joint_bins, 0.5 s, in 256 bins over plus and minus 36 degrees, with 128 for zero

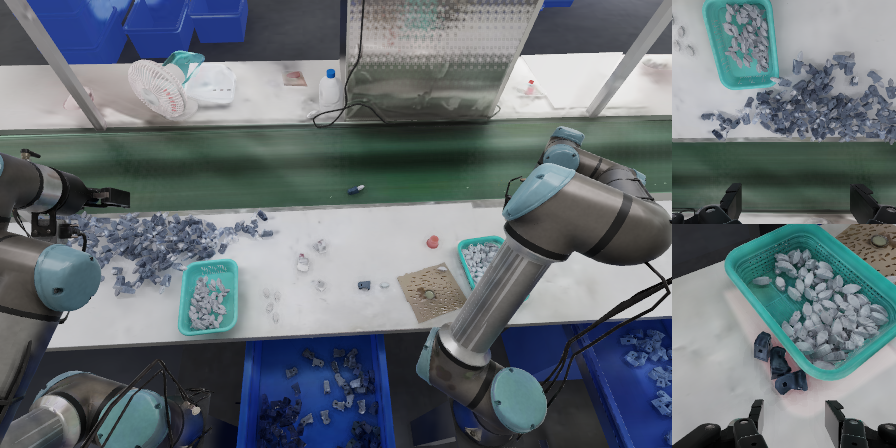R joints 54 -60 88 -92 -93 -6, 492 -602 70, -40 23 -89, 50 87 0, 54. L joints 72 -125 111 -104 -82 -15, 381 440 428, 48 -1 -88, 2 100 -1, 87. Camera -93 -2 1047, 54 -4 -84, -5 -100 1

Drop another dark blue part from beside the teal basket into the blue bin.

128 129 141 114 128 128 155 128 128 128 128 128 128 255
